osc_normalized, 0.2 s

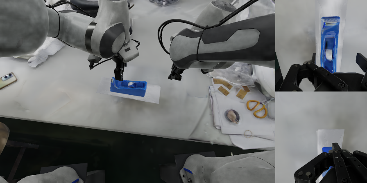R 415 -213 173, 3 14 -99, -97 24 1, 1. L 457 23 165, -1 -2 -100, 97 -24 0, 87. Camera 71 2 695, 46 -7 -88, -8 -100 4

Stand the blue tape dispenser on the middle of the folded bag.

[0.000, 0.000, 0.000, 0.000, 0.000, 0.000, 0.98, 0.002, -0.002, 0.001, 0.000, 0.000, 0.000, -0.99]
